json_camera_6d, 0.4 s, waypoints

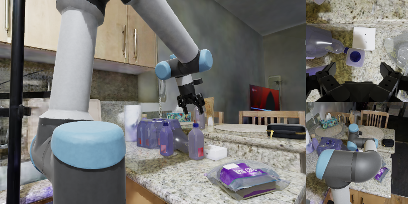R 204 56 789, 30 93 18, 62 -5 -79, 85. Camera 271, -3 -100 3
{"arm": {"position": [0.204, 0.056, 0.789], "rotation": [0.726, -0.352, 0.591, 0.617, -0.047, -0.786], "gripper": 0.085}}

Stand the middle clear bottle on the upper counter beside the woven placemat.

{"arm": {"position": [0.219, 0.110, 0.805], "rotation": [0.726, -0.349, 0.592, 0.617, -0.047, -0.785], "gripper": 0.085}}
